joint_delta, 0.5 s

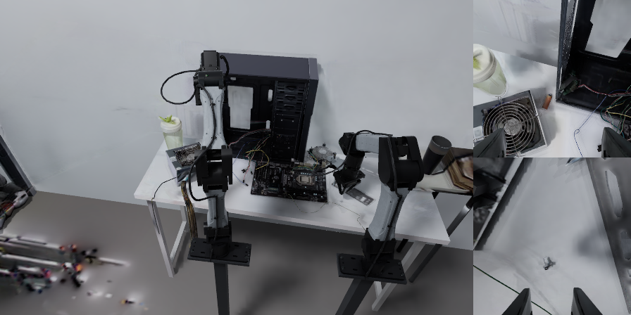R joints 11 101 67 -57 0 -21, 298 -192 59, -2 1 -100, 53 -85 -2, 25. L joints 11 85 111 -68 -3 -3, 364 330 396, 73 20 -66, 26 -97 0, 57. Camera -577 120 979, 74 9 -67, 12 -99 0

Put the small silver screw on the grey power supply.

R506520465556500505499 L500500500500500500499
